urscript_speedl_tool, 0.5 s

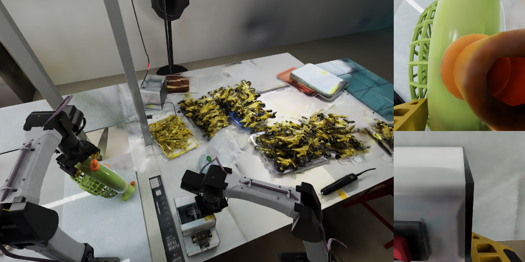R 71 740 245, 3 100 -1, 95 -2 30, 7. L -386 619 361, -5 100 5, 47 -2 88, 62. Camera 852, 2 76 65, 100 -3 0

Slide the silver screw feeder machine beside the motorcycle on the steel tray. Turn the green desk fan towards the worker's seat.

speedl(in_tool([0.006, 0.022, -0.015, -0.15, 0.01, -0.01]), a=5) # right
rq_move(255) # right
speedl(in_tool([0.003, 0.000, -0.007, -0.03, 0.00, 0.36]), a=5) # left
rq_move(198) # left
